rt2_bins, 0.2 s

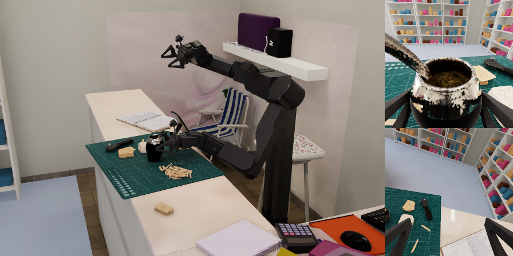R 428 -226 400, 95 -2 -31, 8 -95 29, 99. L 562 45 74, 99 -8 -8, -8 -100 0, 82. Camera 982 1689 772, -32 -88 -34, -94 34 0

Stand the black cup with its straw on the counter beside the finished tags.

0 128 128 128 128 128 128 2 129 129 148 128 132 129 70
